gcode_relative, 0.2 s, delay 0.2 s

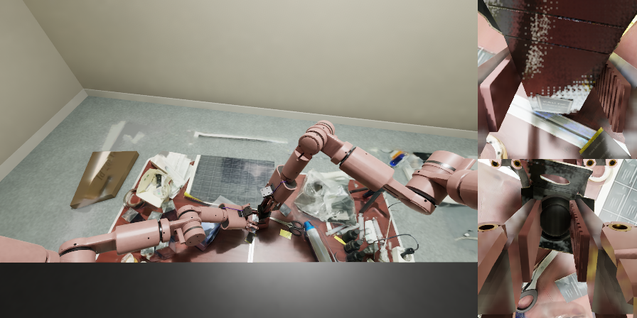R 380 -92 169, -6 24 -97, 96 28 1, 17. L 375 -77 70, 21 -72 -66, -96 -28 0, 42. Base. Camera 63 0 868, 61 1 -79, 0 -100 -1

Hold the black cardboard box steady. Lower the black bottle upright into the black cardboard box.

T1 G91 G1 X0.3 Y-0.1 Z-12.7 A0.0 B0.0 C0.0 S0.0
T2 G91 G1 X0.0 Y0.0 Z0.0 A0.0 B0.0 C0.0 S38.7
